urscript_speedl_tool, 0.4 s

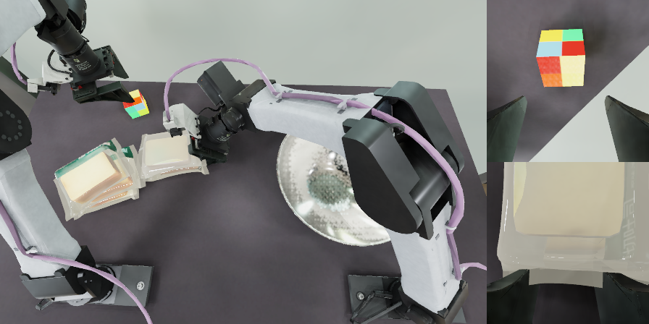R -116 540 251, -72 68 -16, -18 4 98, 51. L -317 473 410, 1 100 1, -36 -1 93, 82. Camera 561, -2 92 39, 100 2 0

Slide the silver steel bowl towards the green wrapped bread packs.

speedl(in_tool([0.000, -0.001, 0.001, 0.01, 0.01, 0.00]), a=5) # right
rq_move(107) # right
speedl(in_tool([0.000, 0.000, 0.000, 0.00, 0.00, 0.00]), a=5) # left
rq_move(15) # left
